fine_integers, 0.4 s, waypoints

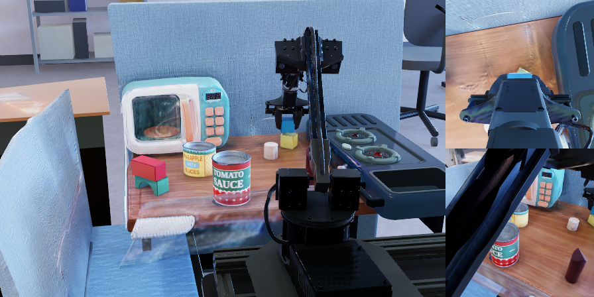R 518 -91 59, 33 -4 -94, -15 -99 -1, 29. Camera -661 218 442, 93 -13 -35, -14 -99 -1
51835,-9079,5888,30741,-2300,5318,2921

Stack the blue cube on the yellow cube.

51955,-9805,6269,30558,-2567,5712,1887
